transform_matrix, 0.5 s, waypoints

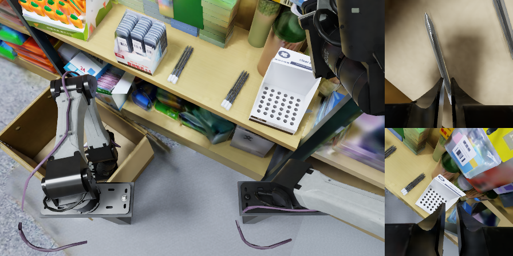R 177 -204 812, 90 0 -43, 17 -92 36, 15. L 156 299 27, -15 38 -91, 96 27 -5, 9. Camera -116 -5 1154, 39 -2 -92, -1 -100 1
right matrix: 0.396 0.168 0.903 0.177 0.394 -0.919 -0.001 -0.204 0.830 0.356 -0.430 0.812; gripper: 0.015
left matrix: -0.233 0.961 -0.152 0.156 0.885 0.274 0.378 0.299 0.404 -0.047 -0.913 0.027; gripper: 0.009

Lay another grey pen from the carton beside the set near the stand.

right matrix: 0.396 0.168 0.903 0.177 0.394 -0.919 -0.002 -0.204 0.829 0.356 -0.430 0.813
left matrix: -0.275 0.950 -0.148 0.169 0.880 0.310 0.360 0.298 0.388 -0.032 -0.921 0.033; gripper: 0.029
